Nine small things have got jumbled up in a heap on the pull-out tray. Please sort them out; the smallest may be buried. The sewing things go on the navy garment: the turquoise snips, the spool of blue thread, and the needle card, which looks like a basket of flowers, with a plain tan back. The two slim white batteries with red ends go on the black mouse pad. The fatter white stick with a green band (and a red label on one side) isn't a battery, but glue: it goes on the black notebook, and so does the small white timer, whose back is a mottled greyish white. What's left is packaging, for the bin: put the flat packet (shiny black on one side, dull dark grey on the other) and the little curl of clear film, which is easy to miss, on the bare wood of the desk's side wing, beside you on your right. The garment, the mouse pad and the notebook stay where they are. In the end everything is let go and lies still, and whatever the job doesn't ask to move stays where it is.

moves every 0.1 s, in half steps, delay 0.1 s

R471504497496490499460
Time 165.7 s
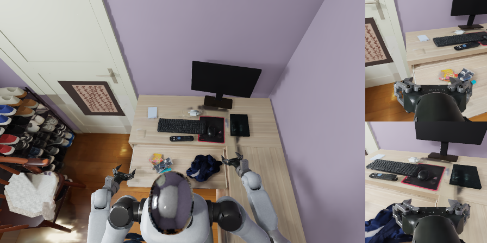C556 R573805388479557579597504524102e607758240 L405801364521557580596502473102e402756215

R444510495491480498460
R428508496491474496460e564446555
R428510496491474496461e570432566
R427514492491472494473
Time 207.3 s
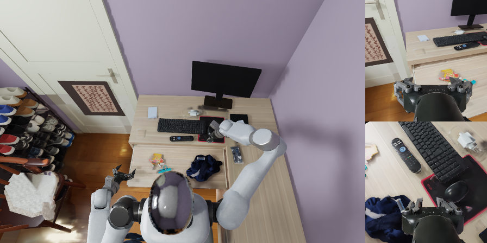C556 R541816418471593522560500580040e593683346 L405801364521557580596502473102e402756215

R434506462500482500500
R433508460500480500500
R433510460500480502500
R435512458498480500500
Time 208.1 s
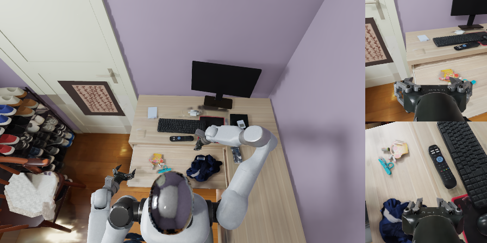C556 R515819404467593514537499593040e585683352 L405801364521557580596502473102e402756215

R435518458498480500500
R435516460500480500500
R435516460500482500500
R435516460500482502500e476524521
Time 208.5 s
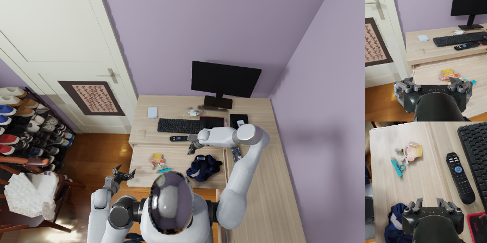C556 R503823397465593509525499597040e579685356 L405801364521557580596502473102e402756215

R435518460500480502500e479530520
R437518457498482500500
R435516458498482500500
R437516461500480500500
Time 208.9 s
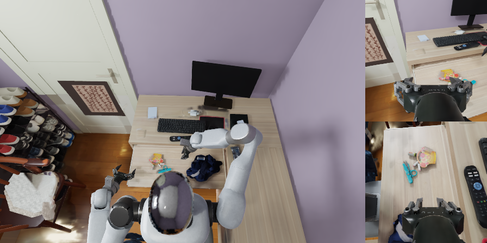C556 R488826388464593504510500599040e572690361 L405801364521557580596502473102e402756215

R438518463500480500500e473536519
R436516464500482500500e477542519
R434516462498484502500
R434516462500482500500
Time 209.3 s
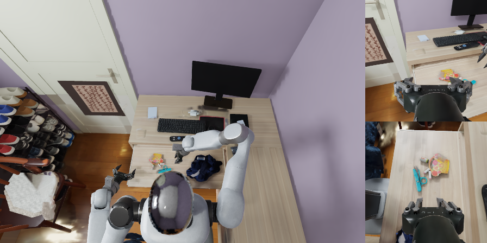C556 R478829381464593500499500600040e566695364 L405801364521557580596502473102e402756215

R438518463500480500500
R461510477500488500500e487534509
R468512484500492500500e497540507
R464514481498490502500
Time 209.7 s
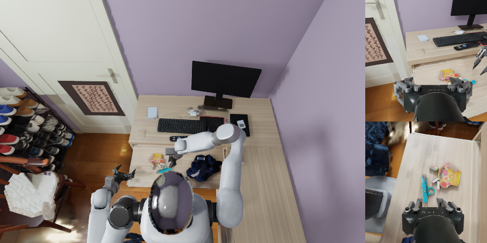C556 R467832376464593496487499599040e558700367 L405801364521557580596502473102e402756215

R461514477498488502500
R475508488500494500500
R482512491e499528504
R484516493500498500500e503536504
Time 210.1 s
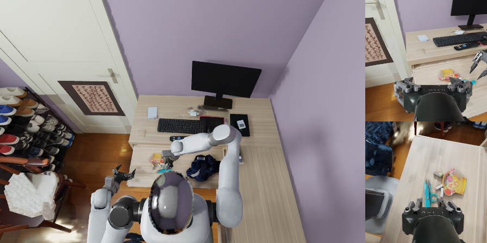C556 R462834373465593494482500598040e555704368 L405801364521557580596502473102e402756215

R486516491
R489512496500498500500
R489512494
R489512494500496500500
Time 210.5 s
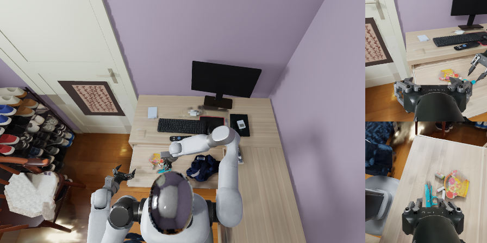C556 R459837371465593493481500598040e555709368 L405801364521557580596502473102e402756215

R491512496e502524502
R491510496e506526501
R493506495
hold
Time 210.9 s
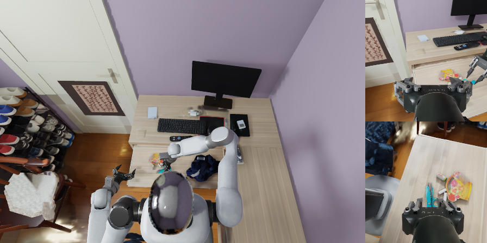C556 R457839370465593492479500598040e554712369 L405801364521557580596502473102e402756215

hold
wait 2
R498506500
R496512501
R496512499
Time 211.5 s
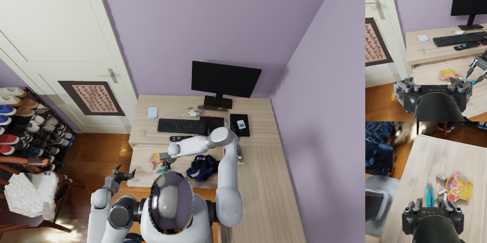C556 R457839370465593493479500598040e554713369 L405801364521557580596502473102e402756215

R496512499
R496514499
R496514499e504522499
R496514499e506524499
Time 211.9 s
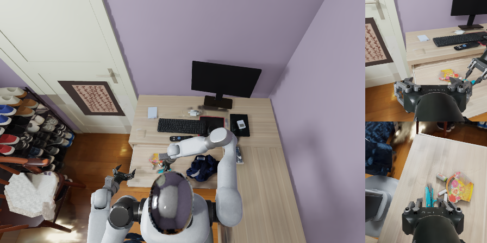C556 R456842370465593493479500598040e553715369 L405801364521557580596502473102e402756215

R493512497
R496510499
R494512499
R494514499
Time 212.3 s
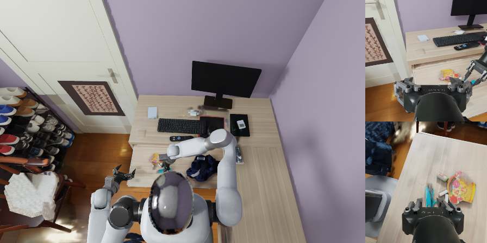C556 R455844370465593493479500598040e553719369 L405801364521557580596502473102e402756215

R496514499
R496512499e504520497
R494514499e504522497
R495512497
